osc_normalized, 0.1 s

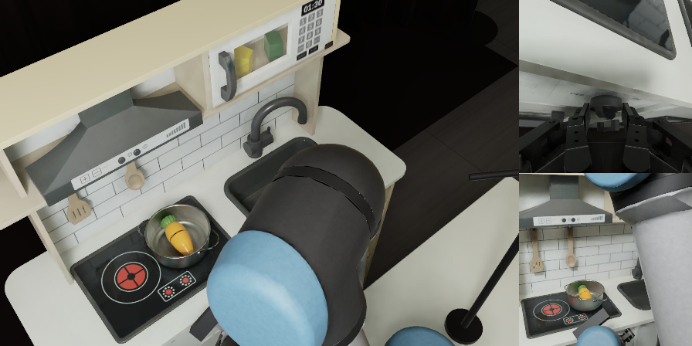R 300 103 -62, 57 -44 -69, 0 -84 54, 37. Camera -91 380 914, 50 -40 -77, -62 -78 0

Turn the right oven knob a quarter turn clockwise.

[0.000, 0.000, 0.004, 0.000, 0.000, 0.000, 0.32]
